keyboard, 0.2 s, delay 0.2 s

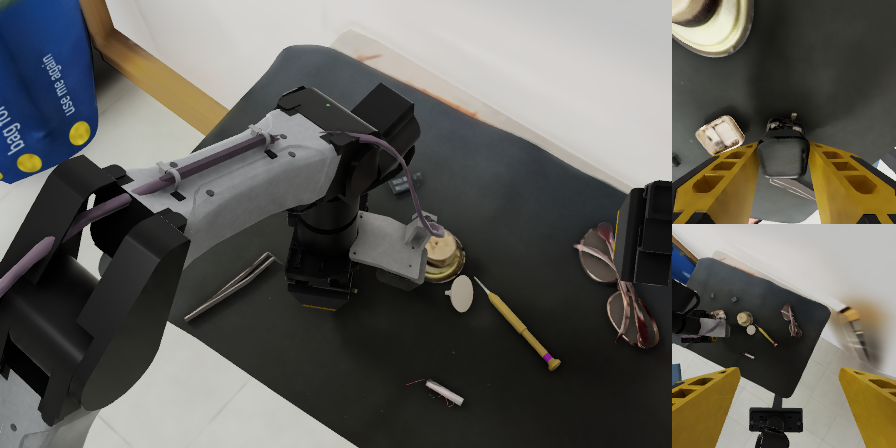R 263 509 262, 8 88 46, 99 -1 -14, 94. L -8 793 380, 0 100 0, -17 -1 -99, 43. Camera 819, 0 88 48, 100 0 0

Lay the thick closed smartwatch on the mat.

L> x7
